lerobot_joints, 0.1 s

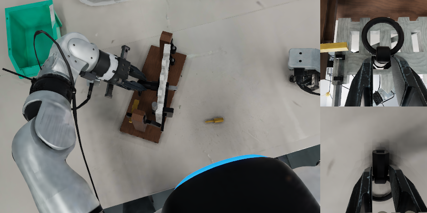R joints -54 -77 85 51 38 -13 62, 235 -381 13, 8 15 -99, 88 -47 0, 18. L joints -101 33 -130 48 95 29 75, 312 18 105, -28 -64 -72, 90 -43 2, 18. Camera 91 48 675, 27 -8 -96, -30 -95 0
{"right_j1.pos": -53.6, "right_j2.pos": -77.4, "right_j3.pos": 85.2, "right_j4.pos": 51.0, "right_j5.pos": 38.4, "right_j6.pos": -12.5, "right_j7.pos": 61.9, "right_grip.pos": 22, "left_j1.pos": -100.6, "left_j2.pos": 33.5, "left_j3.pos": -129.5, "left_j4.pos": 47.7, "left_j5.pos": 94.9, "left_j6.pos": 28.9, "left_j7.pos": 75.4, "left_grip.pos": 21}

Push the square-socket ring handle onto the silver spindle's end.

{"right_j1.pos": -54.6, "right_j2.pos": -79.2, "right_j3.pos": 85.1, "right_j4.pos": 48.5, "right_j5.pos": 38.3, "right_j6.pos": -11.4, "right_j7.pos": 62.6, "right_grip.pos": 0, "left_j1.pos": -100.5, "left_j2.pos": 33.5, "left_j3.pos": -129.4, "left_j4.pos": 47.8, "left_j5.pos": 94.9, "left_j6.pos": 28.9, "left_j7.pos": 75.5, "left_grip.pos": 0}
